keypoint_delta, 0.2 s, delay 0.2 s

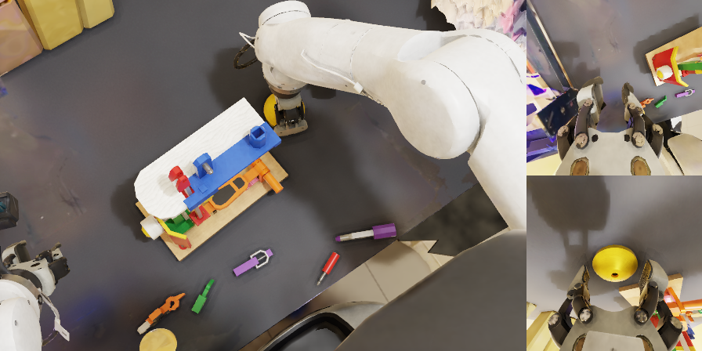R 39 989 400, 1 100 0, 24 0 -97, 93. L -317 824 107, -12 87 49, 97 -1 25, 30. Camera 1001, 0 96 27, 100 0 0

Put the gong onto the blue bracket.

R500501499510500461492500540 L500500500504500501496500499
